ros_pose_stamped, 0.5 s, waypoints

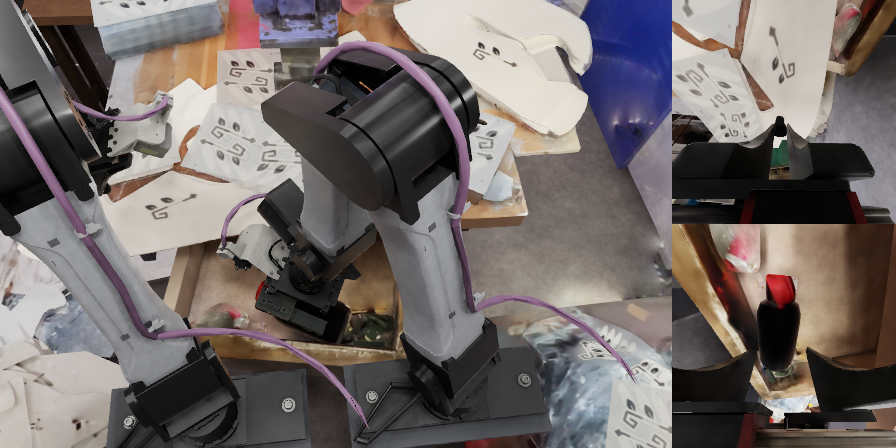R 175 8 -66, 13 29 -95, 91 -41 0, 79. L 326 294 77, 0 -21 -98, -100 -3 1, 19. Camera -116 3 699, 48 -5 -87, -10 -99 0
right_pose: {position: {x: 0.1754, y: 0.0082, z: -0.0660}, orientation: {x: -0.830, y: -0.534, z: -0.134, w: 0.088}}
right_gripper: {position: 0.0788}
left_pose: {position: {x: 0.3257, y: 0.2939, z: 0.0770}, orientation: {x: 0.715, y: -0.690, z: 0.075, w: 0.078}}
left_gripper: {position: 0.0189}

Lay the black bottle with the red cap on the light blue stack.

right_pose: {position: {x: 0.1769, y: 0.0093, z: -0.1074}, orientation: {x: -0.830, y: -0.534, z: -0.139, w: 0.086}}
right_gripper: {position: 0.0794}
left_pose: {position: {x: 0.3254, y: 0.2937, z: 0.0769}, orientation: {x: 0.715, y: -0.690, z: 0.074, w: 0.078}}
left_gripper: {position: 0.0000}
